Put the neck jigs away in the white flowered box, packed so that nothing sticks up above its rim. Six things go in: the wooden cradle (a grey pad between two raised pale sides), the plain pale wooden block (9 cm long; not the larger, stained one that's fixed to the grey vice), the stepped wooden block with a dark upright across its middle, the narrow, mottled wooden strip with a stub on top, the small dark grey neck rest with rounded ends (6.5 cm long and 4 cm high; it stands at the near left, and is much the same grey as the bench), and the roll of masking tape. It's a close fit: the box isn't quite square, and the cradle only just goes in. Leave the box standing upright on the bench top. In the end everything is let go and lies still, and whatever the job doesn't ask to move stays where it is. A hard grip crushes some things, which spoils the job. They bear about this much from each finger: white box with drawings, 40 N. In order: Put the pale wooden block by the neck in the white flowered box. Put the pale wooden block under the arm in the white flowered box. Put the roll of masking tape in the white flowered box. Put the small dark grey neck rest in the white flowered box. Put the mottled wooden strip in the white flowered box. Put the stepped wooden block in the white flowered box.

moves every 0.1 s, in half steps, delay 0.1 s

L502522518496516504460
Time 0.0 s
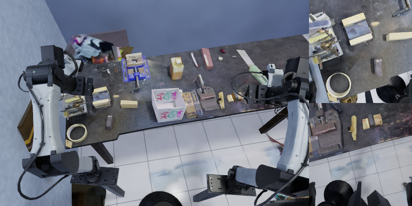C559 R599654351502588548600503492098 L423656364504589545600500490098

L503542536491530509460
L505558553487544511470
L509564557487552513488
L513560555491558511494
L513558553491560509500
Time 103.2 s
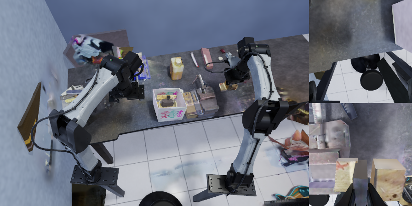C559 R587686391494599516599503515014 L471678363506599511600493504098

R432470472504508498490
R418468473504508498490
R436472478506506499490
R440474475504508498490
R438472472504510498490
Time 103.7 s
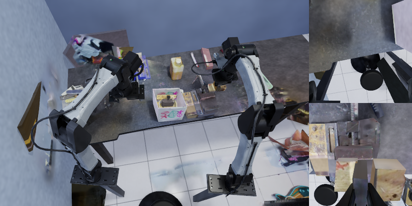C559 R573683387493598517599505515014 L471678363506599511600493504098

R424470469504508498490
R438472474504508498490
R442472475506508499490
R438472476508510497490
R424470473508508499490
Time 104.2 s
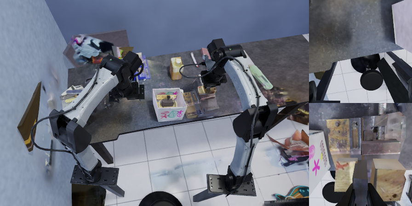C559 R559682383493599515599505514014 L471678363506599511600493504098

R440470477508508499490
R441470481510510499490
R437472482512510499490
R424474479510508499490
R441478485510508499490
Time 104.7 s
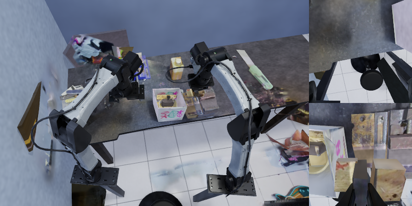C559 R542680377492599515599505514014 L471678363506599511600493504098

R441484487510510499490
R437496486506510499490
R423498485508508499490
R437502490506508499490
R448504493504508496490
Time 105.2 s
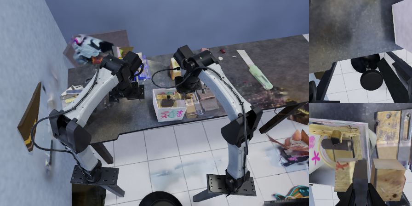C559 R529679373491598518599507513014 L471678363506599511600493504098

R456502496506510497490
R458502494506508497490
R462500495506506497490
R470498497506506499490
R476500500506506497490
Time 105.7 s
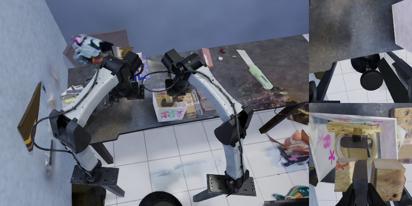C559 R520680370491598518599507511014 L471678363506599511600493504098

R480500500504506496490
R480500500504504496490
R480500500504504496490
R480500498506504497490
R484500501506504497490
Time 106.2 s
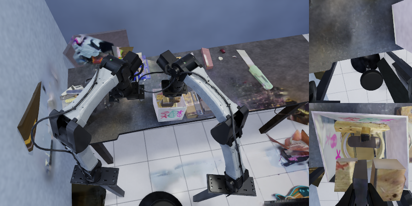C559 R516680370492598518599507510014 L471678363506599511600493504098

R490500501506504497490
R493500505506504497490
R495498506506502497490
R493498505506502497490
R493500505506502497490
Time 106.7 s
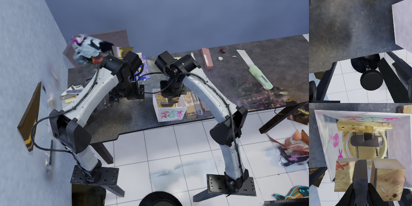C559 R515680369492598519599506510014 L471678363506599511600493504098

R496500504
R498500504
hold
hold
hold
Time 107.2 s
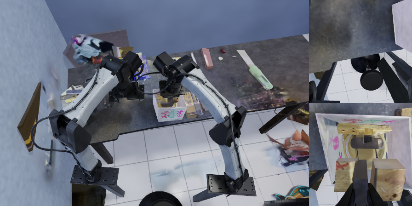C559 R515680370494598521600505509014 L471678363506599511600493504098

hold
hold
R500522500494498501490
R500542502490498503490
R502564496484498499490
R505564490484498497490
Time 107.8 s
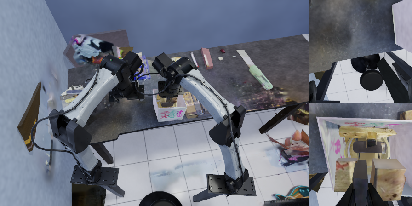C559 R513683371493598521599505509014 L471678363506599511600493504098

R505552490488498495490
R507546491490498495490
R509542493492500495490
R509538493492500495490
R509530493494500495490
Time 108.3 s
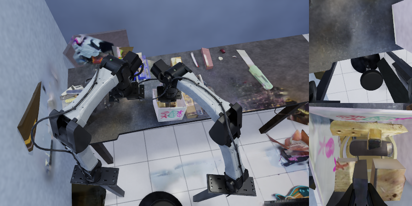C559 R513693371496598517600503509014 L471678363506599511600493504098

R507526493494498495490
R509526493494498495490
R507526495494498495490
R507528493494498495490
R507528493495498493490
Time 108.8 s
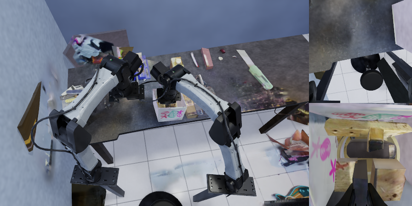C559 R513696371496599516600502509014 L471678363506599511600493504098

R509524491495498493490
R509524489494498495490
R509524489492500495490
R509524489492500495490
R509524489492500495490
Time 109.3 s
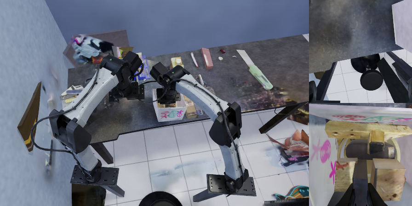C559 R513696371497598517600502509014 L471678363506599511600493504098

R509524489492500495490
R509524489492500495490
R509524489492500495490
R509524489490500495490
R509522489490500495490
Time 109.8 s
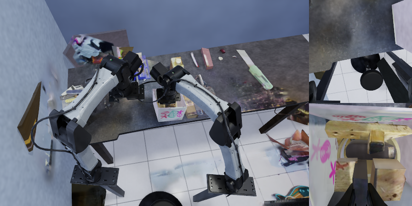C559 R513696371497598518600502509014 L471678363506599511600493504098

R509522489490500495490
R507522491492500495490
R507522491492500497490
R509522491492500495490
R509522491490500495490
R507522491490500495490
R507522491492500495490
R507522493492500497490
R507522491492500495490
R507508491490500495490
R507496491490500495490
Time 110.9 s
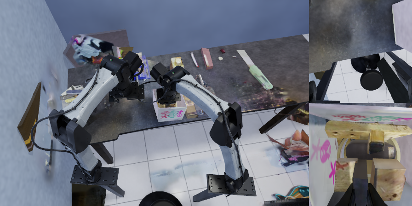C559 R513696371497598518600502509014 L471678363506599511600493504098

R507490493492500497490
R502484498
R502486502
R497486506
R495480510504500504490
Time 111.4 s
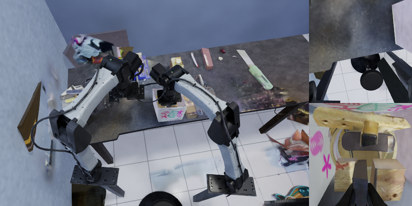C559 R515697369501599512600498509014 L471678363506599511600493504098

R495474508505500507490
R495472510505500507490
R495472508505500507490
R495474508505500507490
R497482506504500504490
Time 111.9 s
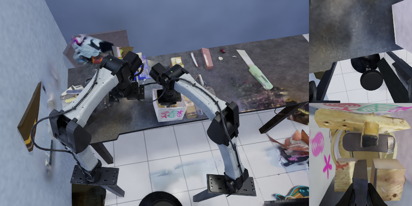C559 R514696369501599512600498509014 L471678363506599511600493504098

R500486504
R500488502
R500494500
R500494500
R500494500
R500496500
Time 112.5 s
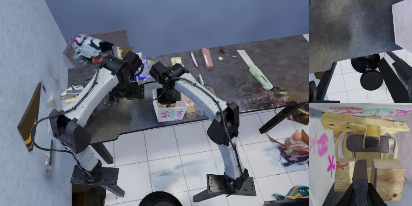C559 R514695369499599513600500509014 L471678363506599511600493504098

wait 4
R500504500
R500510500
R500516498
R505522494
R505516494
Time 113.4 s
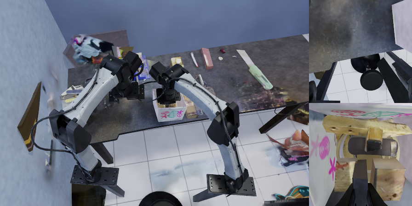C559 R513697370499599514600500509014 L471678363506599511600493504098

R505512494
R505514494
R505514494
R507510495
R504504496
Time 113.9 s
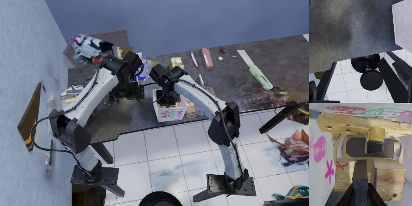C559 R513699370499599514600500509014 L471678363506599511600493504098

R504502496
R505502494
R504502496
R502502496
hold
R502500498500500500514
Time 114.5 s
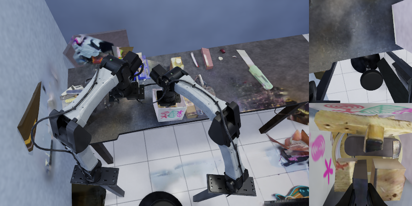C559 R514699369499599514600500509014 L471678363506599511600493504098

R502500500500500500512
R500500500500500500509
hold
hold
hold
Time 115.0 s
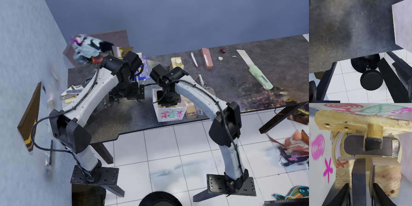C559 R514699369499599514600500509025 L471678363506599511600493504098

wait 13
R504466502504500504500
R506428503505500510500
R530416501507500511540
R552416503509502511540
R569430496505502507540
R579448487502502502533
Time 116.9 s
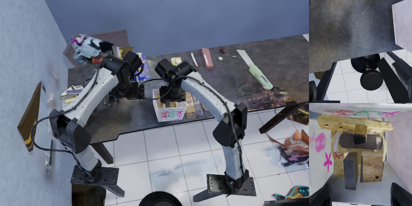C559 R519689369495599516600503508070 L471678363506599511600493504098

R582464483500500500522
R580470481500500498506
R582470481
R584470481
R584472481
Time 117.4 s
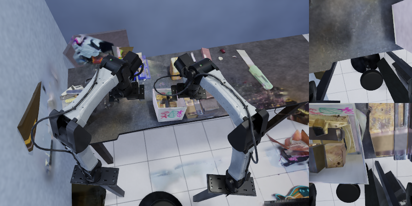C559 R535682367496598517600503506097 L471678363506599511600493504098

R584474481500498498500
R584476479
R580480479
R582480479
R580480479498496500500
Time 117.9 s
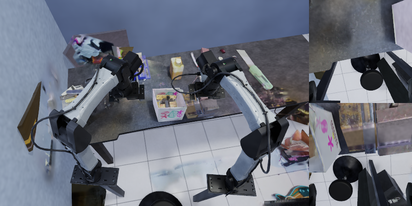C559 R553678365498598518600502504097 L471678363506599511600493504098

R574482478
R550486482
R540488483500496500500
R535490485
R538490483
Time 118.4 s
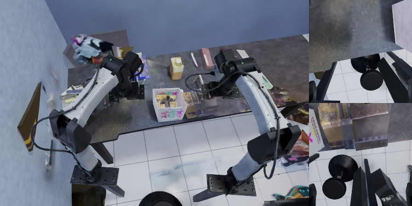C559 R566675364498598518600501504097 L471678363506599511600493504098

R533490485
R525492484
R521494486
R519494486
R517494487
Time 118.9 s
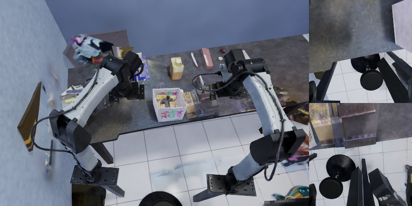C559 R572674363498598518600501504097 L471678363506599511600493504098

R517494487
R515494487
R511494487
R505494488
R501496488
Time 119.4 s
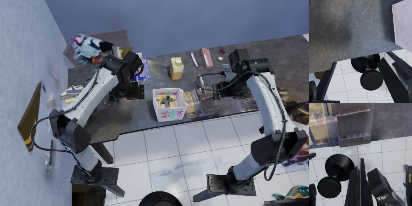C559 R575674362498598518600501505097 L471678363506599511600493504098

R501496488
R501496488
R501496490
R501496492
R500498496
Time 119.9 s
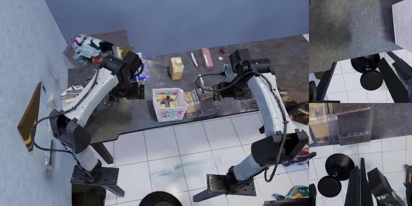C559 R575673361498598518600501505097 L471678363506599511600493504098

hold
hold
hold
hold
hold
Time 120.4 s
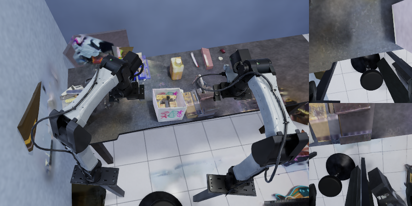C559 R575673361497598518600502505097 L471678363506599511600493504098

hold
hold
hold
hold
hold
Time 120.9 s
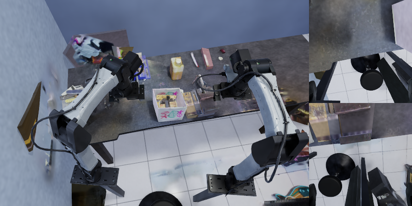C559 R575673361497598518600502505097 L471678363506599511600493504098

hold
hold
hold
hold
hold
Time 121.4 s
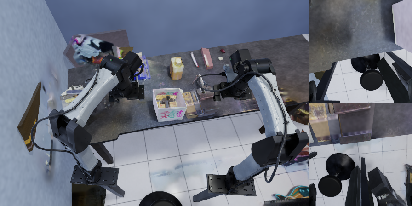C559 R575673361497598518600502505097 L471678363506599511600493504098

done
